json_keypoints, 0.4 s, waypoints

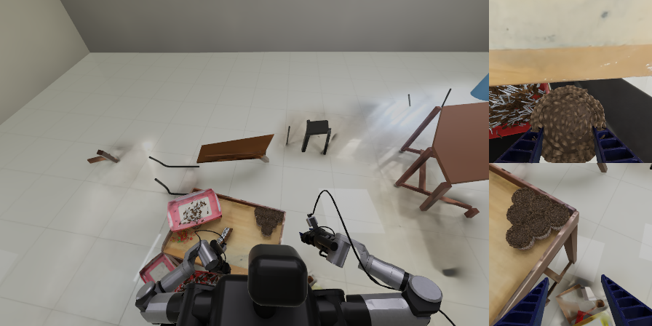R 370 -255 222, 60 25 -76, 38 -93 -1, 61. L 179 183 74, -5 -23 -97, -18 -95 24, 50. Camera -45 49 1302, 63 3 -77, 3 -100 -1
{"right": {"points": [298.1, -285.6, 313.0, 355.1, -217.8, 222.6, 385.6, -292.3, 221.8]}, "left": {"points": [185.4, 210.7, 190.3, 172.9, 149.7, 81.9, 185.7, 216.0, 65.4]}}

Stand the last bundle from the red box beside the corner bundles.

{"right": {"points": [298.1, -285.5, 312.9, 355.0, -217.7, 222.5, 385.5, -292.2, 221.7]}, "left": {"points": [281.9, 139.2, 177.9, 290.2, 79.5, 73.3, 303.2, 101.8, 65.1]}}
